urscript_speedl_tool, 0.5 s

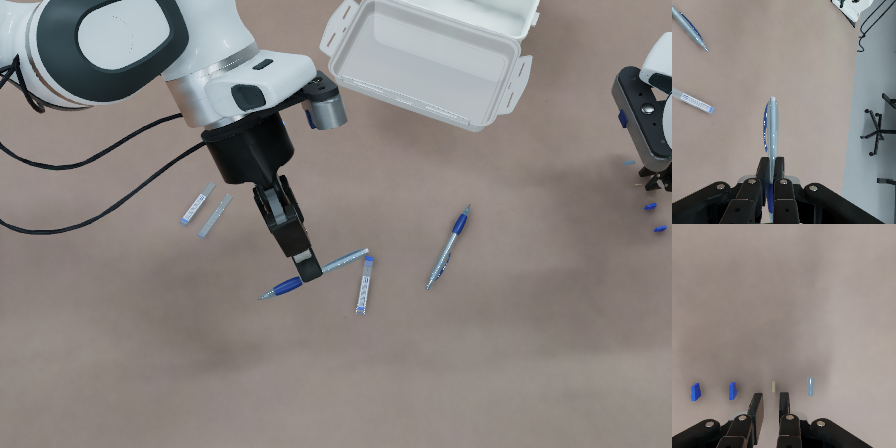R 429 775 442, 0 100 0, -18 0 98, 17. L -21 642 258, 38 70 -61, 16 -70 -70, 8. Camera 799, 1 90 43, 100 -1 0

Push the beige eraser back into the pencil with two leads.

speedl(in_tool([0.000, 0.000, 0.001, 0.00, 0.00, 0.00]), a=5) # right
rq_move(207) # right
speedl(in_tool([0.000, 0.000, 0.000, 0.00, 0.00, 0.00]), a=5) # left
rq_move(240) # left
